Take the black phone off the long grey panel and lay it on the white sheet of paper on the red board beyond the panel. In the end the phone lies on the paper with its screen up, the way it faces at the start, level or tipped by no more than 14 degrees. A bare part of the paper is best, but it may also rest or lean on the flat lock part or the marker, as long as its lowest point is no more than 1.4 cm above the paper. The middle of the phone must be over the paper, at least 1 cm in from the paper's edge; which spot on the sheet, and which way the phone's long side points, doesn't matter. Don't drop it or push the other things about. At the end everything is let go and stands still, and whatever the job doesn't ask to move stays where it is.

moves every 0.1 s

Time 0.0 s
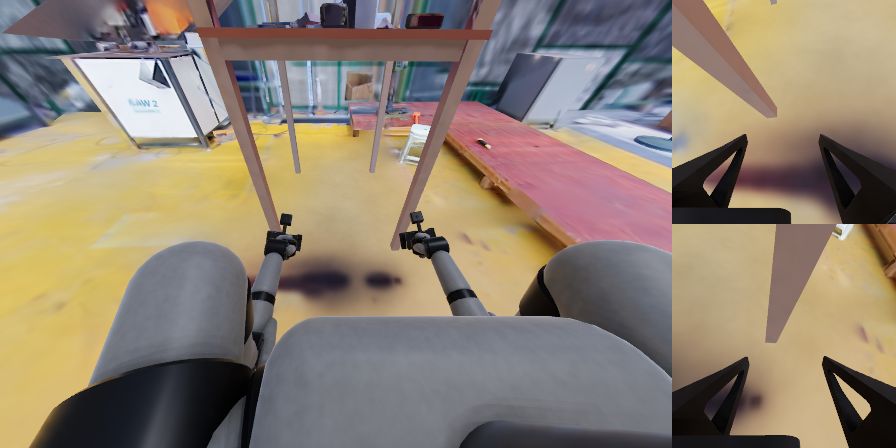C546 R586658383512566574598478503089e576604266 L448660383488568573598519498089e457606266

R499505496 L503490496499500499500
R497508493499501501500 L508479493498500497500
R497510492 L511469491498500496500
R497510492498500501500 L510468489498500496500
R497508493 L509466488498499496500
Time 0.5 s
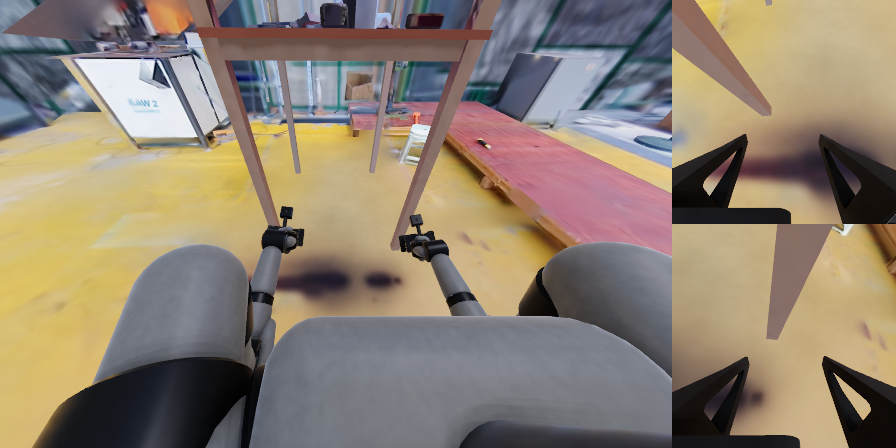C546 R586660381512567573598479503089e576605265 L453648379493571570599513497089e457606264

R499505495 L505481490498499498500e507504495
R499506494499501500500e492504496 L506480491498500498500e508504497
R498506494e491505496 L509474489497500496500
R496508493498501501500 L512465489498499495500
R494505496 L508477495500500497500
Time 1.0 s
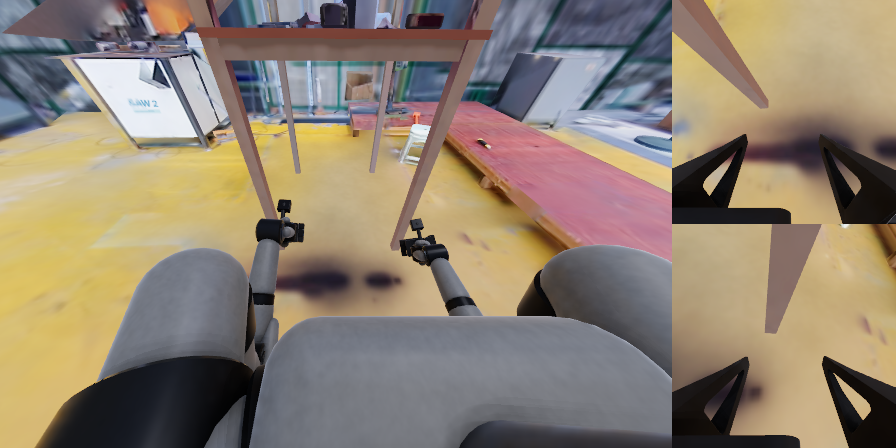C546 R587664378513568572598478503089e575606263 L456636373496575566600507498089e459608262

R495503497 L509476495500500497500
R496505495 L509471492498500496500
R496508493499500501500 L510462492498499495500
R496506495 L506473497
R496503492498500501500 L506473498500500498500
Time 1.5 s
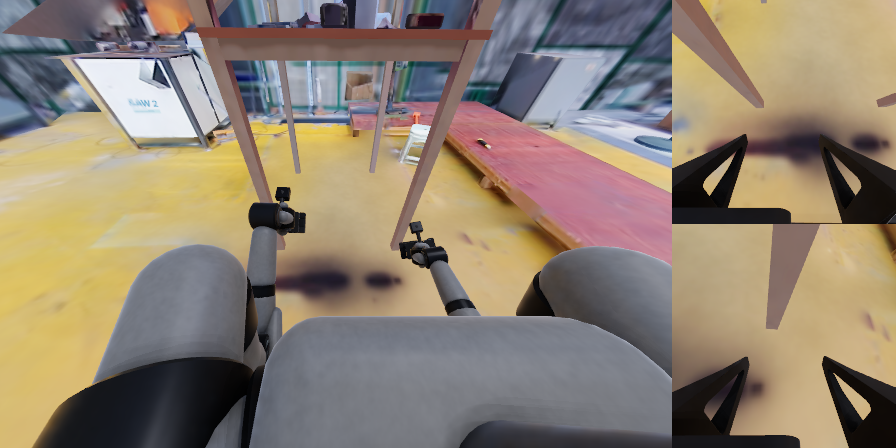C546 R586666376513570571598479503089e574607262 L460623370500577564600502498089e461607266

R495503488 L506469495498500498500
R495503488498500501500e494505490 L505473497
R495501480496501501500 L503468501
R494495474495501502500 L503467497
R494492480496501502500 L502473497
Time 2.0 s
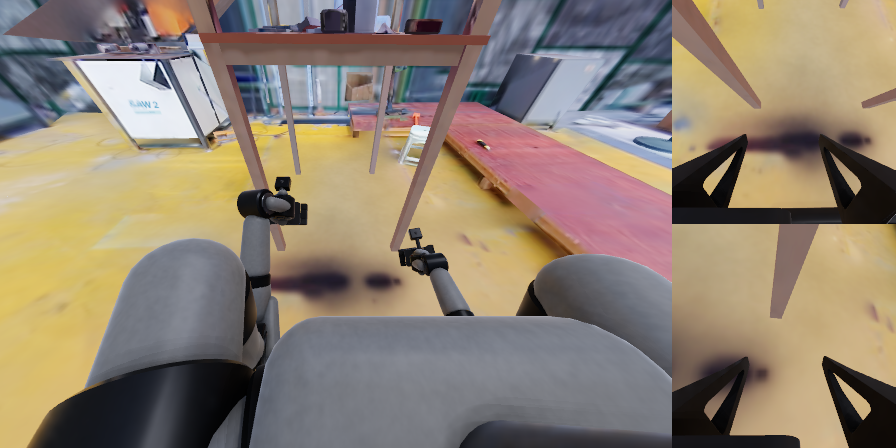C546 R584670368512573567598480504089e573609256 L463613369502577564600499498089e460605270

R495488480496501502500 L501469498
R494486474496501502500 L501465499502500500500
R495488481 L501473498499499500500
R498494488 L501482499
R497490483496501501500 L501475499
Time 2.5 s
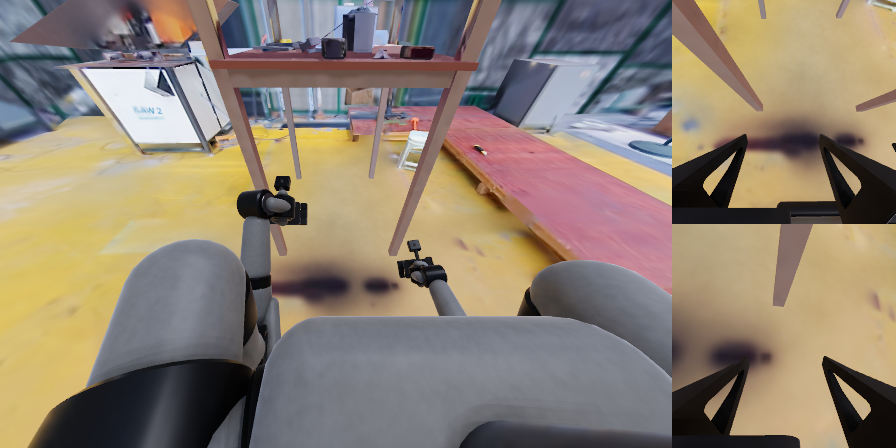C546 R583678360511577563598482504089e572610251 L463613368502576565600499499089e460605269

R495484475496501501500 L501468500501501501500
R496489479497501501500 L502474499498500501500
R497494486 L501481499
R497489482497501501500 L502474499
R494482474495502501500e493479481 L502466501502501500500
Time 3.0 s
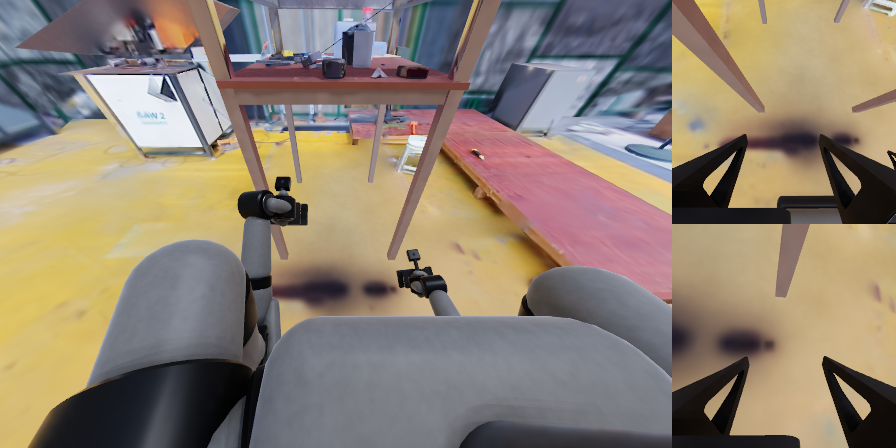C546 R582685351510580559599484505089e571611247 L463613368501576565600499499089e460605269

R495486480496501501500e491476488 L502473500499500500500
R498492488 L501483499
R496488482497501501500 L502475499
R495481473496502502500 L503467500501500500500
R496486479497501501500 L503473500499499501500
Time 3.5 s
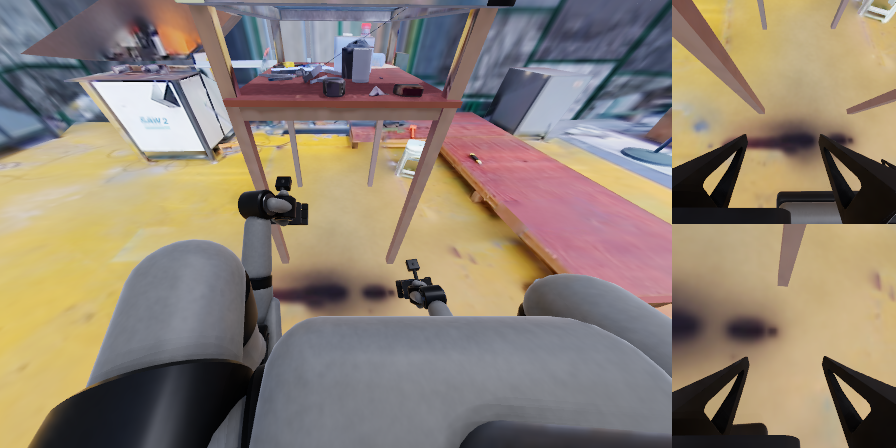C546 R580691341510583554599485504089e569612241 L464613368502576565600499499089e461606269

R498492487 L502483499
R497487481497501501500 L502476499
R496480474496502502500 L501469499502501500500
R497486477497501501500 L502474499498500500500
R498492484498501500500 L502481499
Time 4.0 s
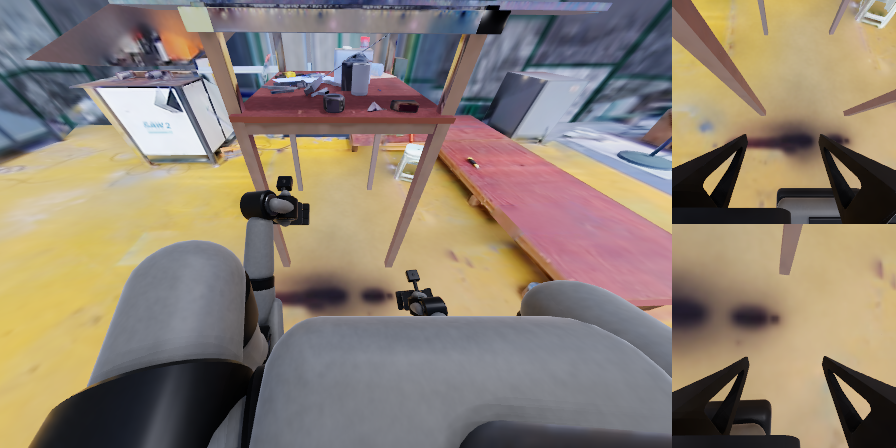C546 R579697332509586550599487504089e568612236 L465613368501576565600499499089e462606269

R497486481497501500500 L502475499
R495479473496501501500 L503466500
R495481475496501501500 L502469500
R496483471495501501500 L502468500
R496479469495502501500 L503465500501501501500
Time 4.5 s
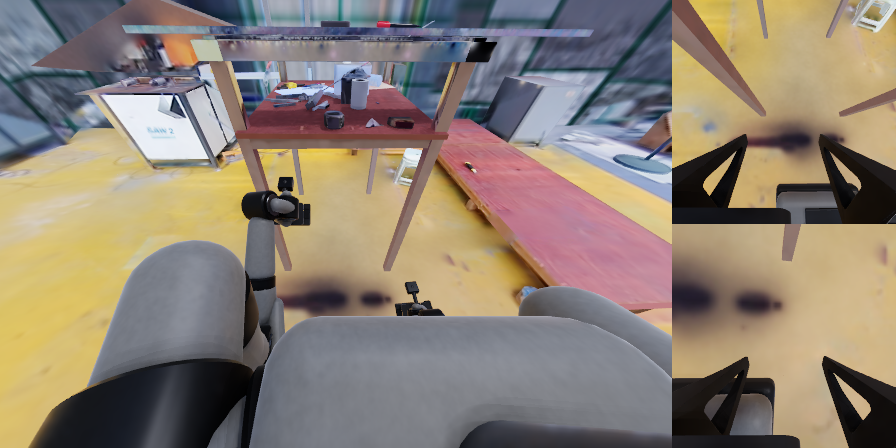C546 R578703321508589545599489505089e567612231 L465613368502576565600499499089e462606269

R497483478497501501500 L502474499498500501500
R498488485 L501481499
R498482478497501501500 L501472499
R496472468496502501500 L502463500502500500500
R497480474496502501500 L502471499499499500500
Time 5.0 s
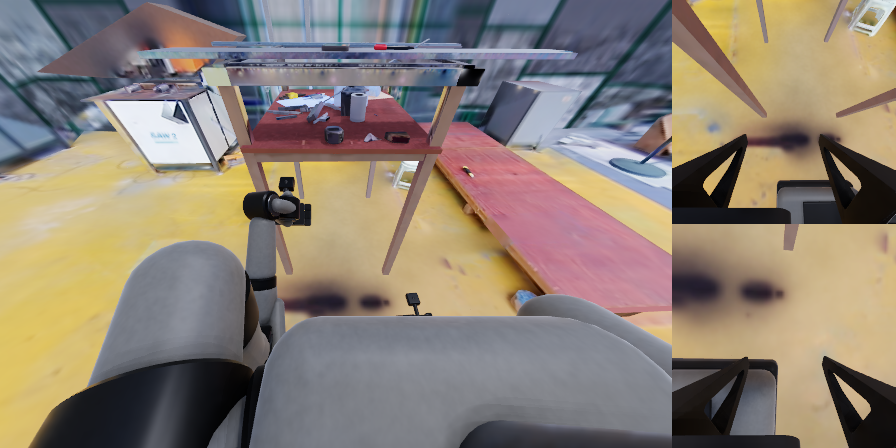C546 R577708310507591540599490504089e566611225 L466613368502576565600499498089e462606269

R496482467495501501500 L503468500500500500500
R497484481 L502477499498500501500
R496475479498501501500 L503470499
R496472466495502501500 L502463500501501501500
R496476475497502501500 L501471499498499501500
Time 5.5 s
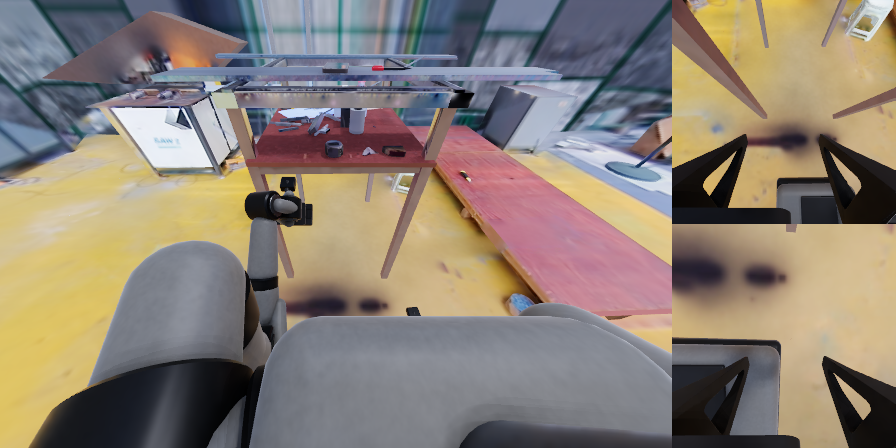C546 R575712297506594535600492504089e566610219 L467613368502576565600499498089e463606269

R496479469496501501500 L502468500500500500500
R497484480497501501500 L502476499498499500500
R496474477497501501500 L502469499
R496469465495502501500 L504462500501501500500
R495474476497501501500 L502471499498500501500
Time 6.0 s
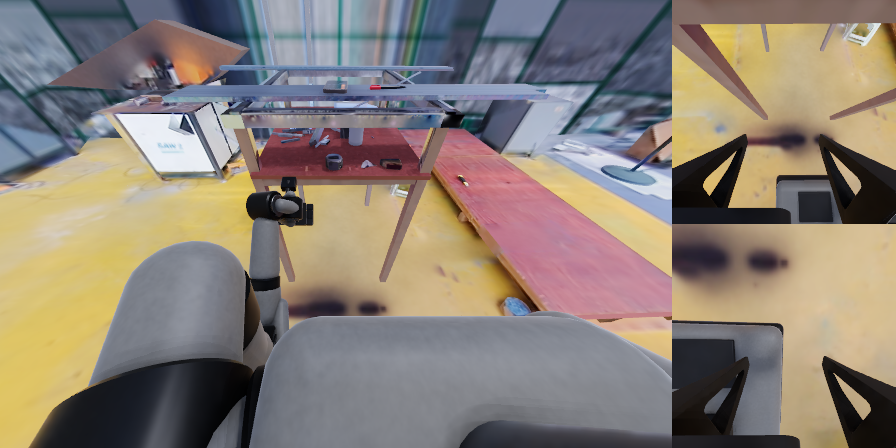C546 R574716285505596529600494503089e565608213 L468613368502576565600499499089e464606269

R496476468495501500500 L502469499500500501500
R498481480497501500500 L502476499498500501500
R496472478498501501500e504463491 L502470499
R496467464495502501500e507458482 L503462500502500500500
R498472475497501500500 L502470499498499500500
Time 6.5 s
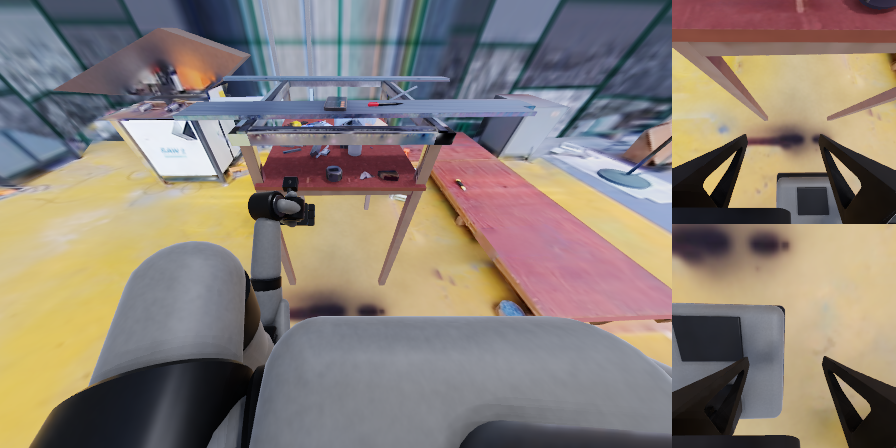C546 R573719271503597523600496502089e566605208 L469613368502576565600499498089e465606269

R496474468495501500500 L502469500500500500500
R497480480497501500500 L502477499497500501500
R496470478498501501500 L502470499
R496465464495501501500 L502463500501500501500
R495471475497501501500 L502469499499499501500
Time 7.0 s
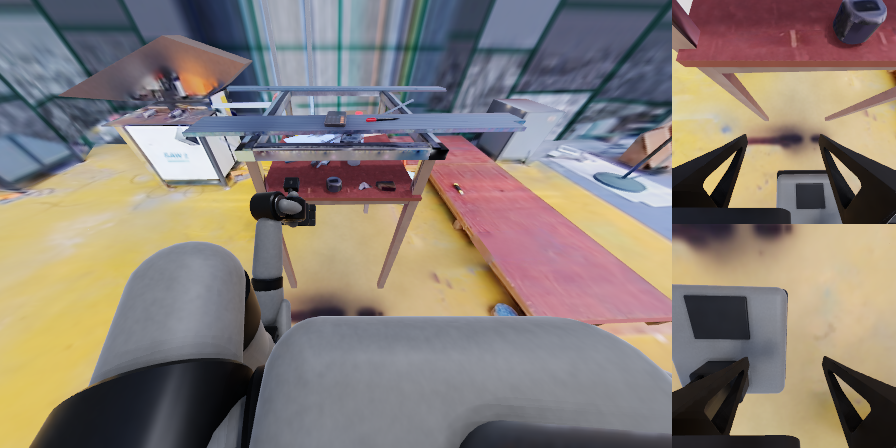C546 R571721258502599517600498502089e567603204 L469613368501576565600499498089e465607269

R496472467495501501500 L502468500500500500500
R497478480e507467502 L502477499497500500500
R498468478498500499500 L502469499
R497461465495501500500 L503463500501500500500
R499469475497500500500 L503470499499500500500
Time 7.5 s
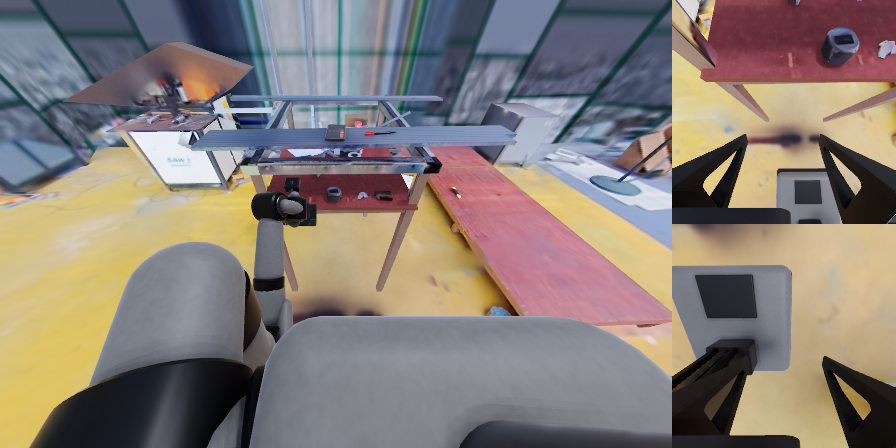C546 R568722244500599510600500500089e575600202 L470614368502576565600499499089e466607269

R504469470496499499500 L503468499500500500500
R502477485 L502477498498499501500
R496481494 L502480499
R497488491498501500500 L502482499
R495488497 L500485499
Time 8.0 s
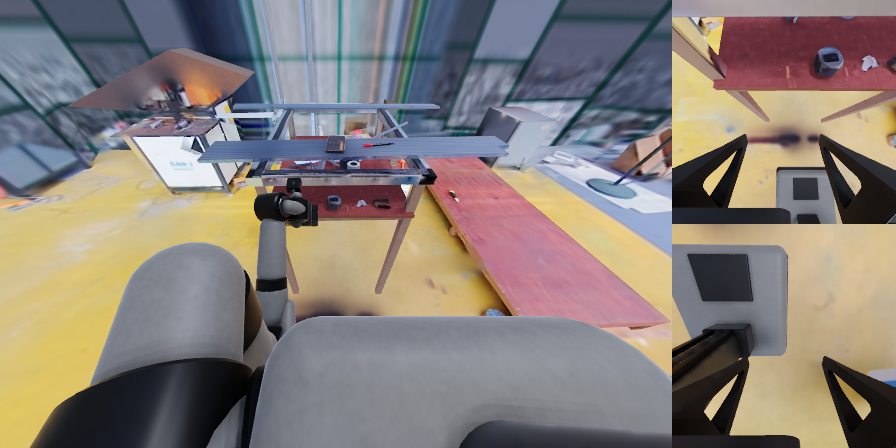C546 R570726235501600506600499500089e578599203 L471614368501576565600499499089e467607269

R495491500 L501489499
R495493498 L501491499
R495494496 L501492499
R494494495499500501500 L501491500
R495494498 L501491500
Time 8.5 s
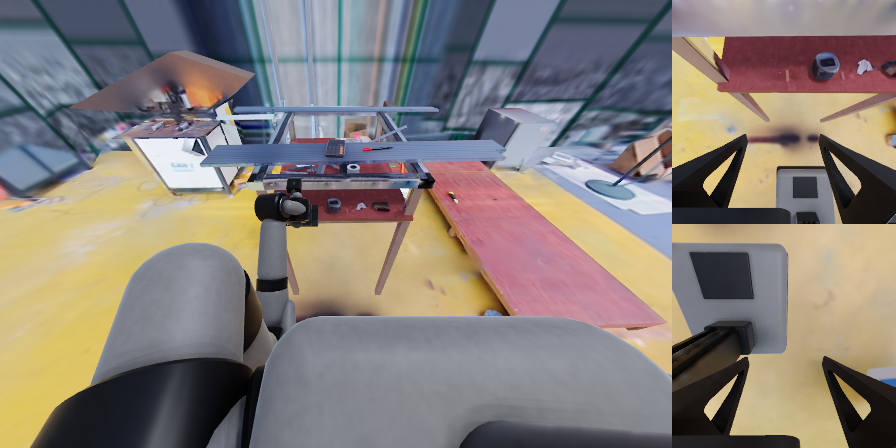C546 R570728233501600506600499500089e577600204 L471614368501576565600499499089e467607269

R495495498 L501492500
R496496500 L500495499
R496497500e501497504 L500497499
R495498504e502499504
R497499504
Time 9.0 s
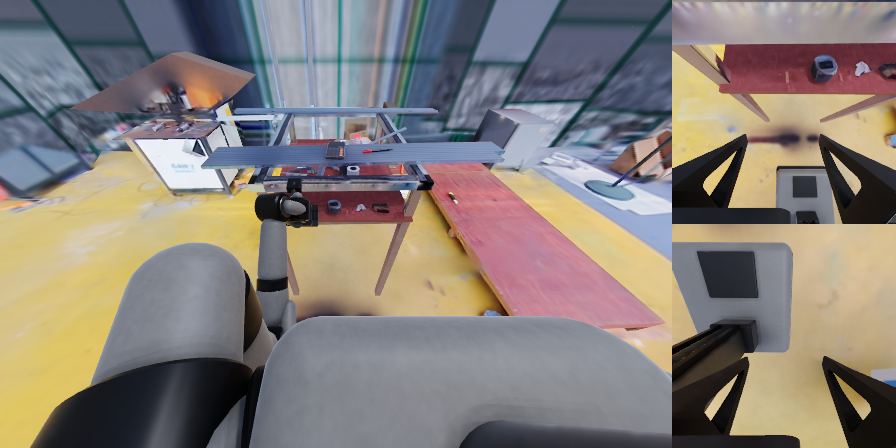C546 R568729232499600506600501501089e577600204 L471614368501576565600499499089e468607269

R500499503
R500499502
R499499501
hold
hold
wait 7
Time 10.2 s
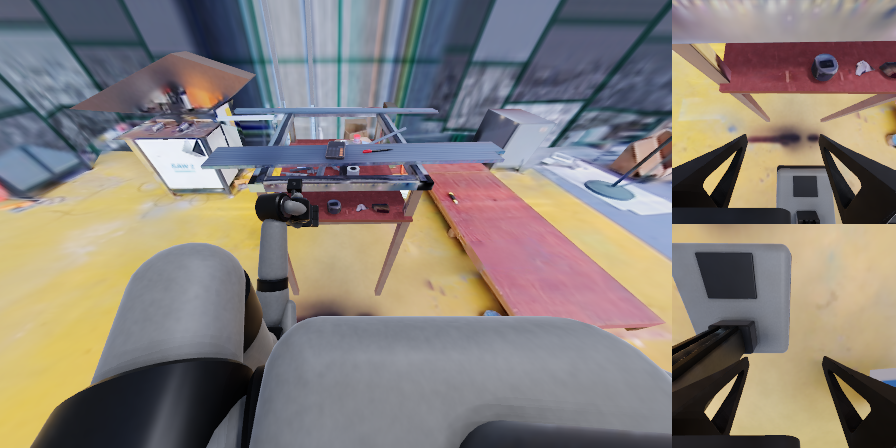C546 R568729233500600506600500500089e577600205 L471615368501576565600500499089e466607269

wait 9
L502496498500504500500
L503494496500508500500
L504489494500514501500
L505485492500518501500
L502480493501519502500
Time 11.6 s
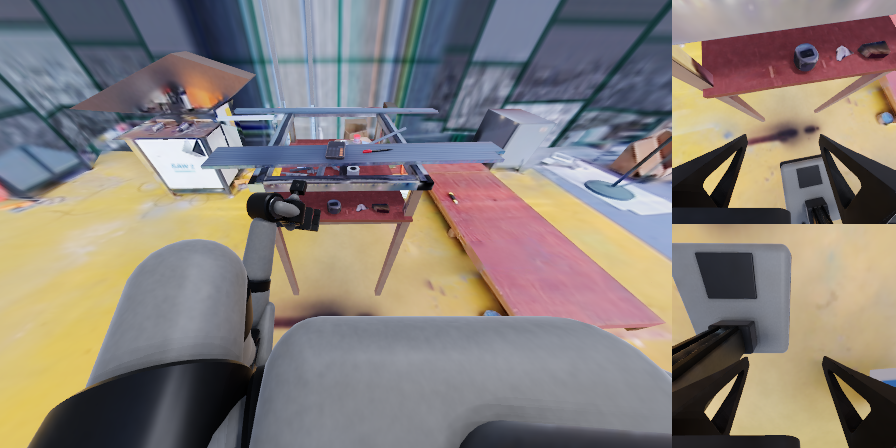C546 R568729233500600506600500500089e577600205 L475614364514578561598499479089e454603268

L503481492501519501500
L505482492501520500500
L505480493502520500500
L505480493502520501500
L506481492501520501500
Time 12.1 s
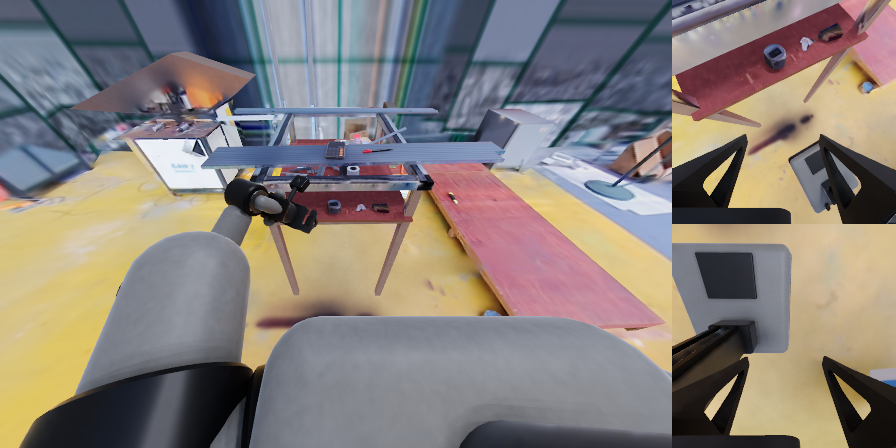C546 R568729233500600506600500500089e577600205 L477608360533578553586499448089e431589267

L507482491501520501500
L507481490501520501500
L508482489500521500500e464440498
L508483489500521500500e469439498
L504482490501520501500
